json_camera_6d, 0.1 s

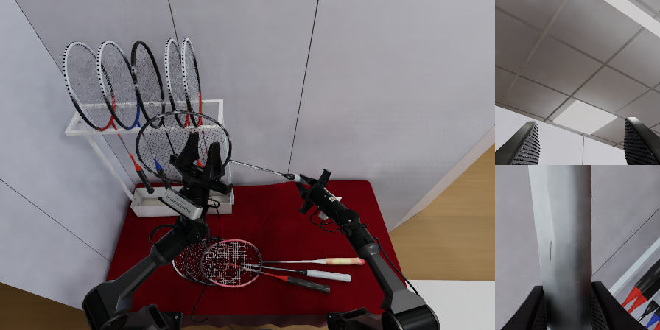R 185 53 899, -44 -49 75, -45 85 29, 23. L -90 -44 533, 20 -87 -44, 82 40 -42, 49. Camera 1124, -2 -62 -78
{"right": {"position": [0.185, 0.053, 0.899], "rotation": [0.775, 0.210, 0.596, -0.449, 0.846, 0.286], "gripper": 0.023}, "left": {"position": [-0.090, -0.044, 0.533], "rotation": [-0.543, 0.274, -0.794, 0.815, 0.399, -0.419], "gripper": 0.049}}

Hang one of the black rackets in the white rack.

{"right": {"position": [0.148, 0.011, 0.896], "rotation": [0.619, 0.366, 0.695, -0.645, 0.741, 0.184], "gripper": 0.000}, "left": {"position": [-0.084, -0.042, 0.532], "rotation": [-0.552, 0.263, -0.791, 0.804, 0.419, -0.421], "gripper": 0.050}}
